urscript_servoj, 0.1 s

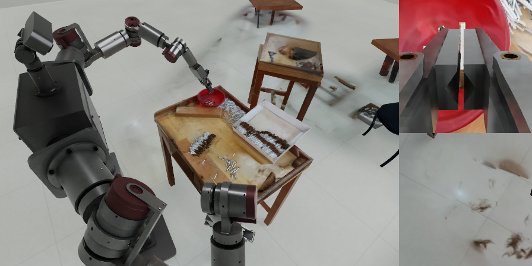R joints 135 -27 -87 -122 83 131 12, 312 -474 150, 28 -1 -96, 61 -77 19, 82. L joints -10 55 25 -74 -83 49 -73, 653 297 125, 47 -10 -87, 14 -97 19, 2. Camera 96 -659 917, 31 61 -73, 89 -45 0
servoj([2.3536, -0.4756, -1.5167, -2.1243, 1.4559, 2.2832, 0.2085]) # right
rq_move(1) # right
servoj([-0.1676, 0.9670, 0.4447, -1.2886, -1.4523, 0.8541, -1.2806]) # left
rq_move(248) # left

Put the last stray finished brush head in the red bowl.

servoj([-0.1571, 0.9160, 0.4515, -1.2718, -1.4490, 0.8285, -1.2169]) # left
rq_move(255) # left
